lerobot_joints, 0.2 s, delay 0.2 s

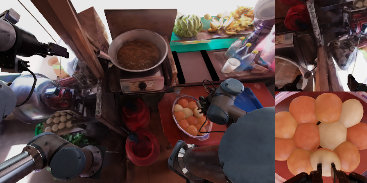R joints 62 -89 144 -144 -90 43, 355 -342 92, 0 0 -100, 94 34 0, 20. L joints 73 -127 111 -103 -81 -15, 374 371 513, 49 1 -87, -1 100 1, 87. Camera 73 2 843, 45 9 -89, 11 -99 -5
{"right_j1.pos": 61.8, "right_j2.pos": -89.2, "right_j3.pos": 143.9, "right_j4.pos": -144.3, "right_j5.pos": -89.7, "right_j6.pos": 42.7, "right_grip.pos": 23, "left_j1.pos": 72.6, "left_j2.pos": -126.8, "left_j3.pos": 111.4, "left_j4.pos": -102.6, "left_j5.pos": -80.8, "left_j6.pos": -14.8, "left_grip.pos": 100}

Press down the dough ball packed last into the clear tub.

{"right_j1.pos": 62.5, "right_j2.pos": -89.3, "right_j3.pos": 144.1, "right_j4.pos": -144.4, "right_j5.pos": -89.7, "right_j6.pos": 43.2, "right_grip.pos": 23, "left_j1.pos": 72.6, "left_j2.pos": -126.8, "left_j3.pos": 111.4, "left_j4.pos": -102.6, "left_j5.pos": -80.8, "left_j6.pos": -14.8, "left_grip.pos": 100}
